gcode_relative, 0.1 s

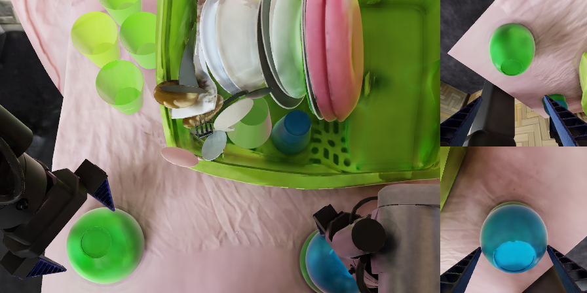R 197 -187 73, 0 -2 -100, -82 -57 1, 103. L 234 194 167, -23 -28 -93, 79 -62 -1, 102. Camera 179 6 974, 22 0 -98, -1 -100 0

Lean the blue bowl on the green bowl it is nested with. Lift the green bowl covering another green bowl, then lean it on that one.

T1 G91 G1 X-0.6 Y-4.7 Z7.1 A0.0 B0.0 C0.0 S62.4
T2 G91 G1 X0.0 Y0.0 Z-6.5 A1.1 B-0.7 C2.8 S103.4
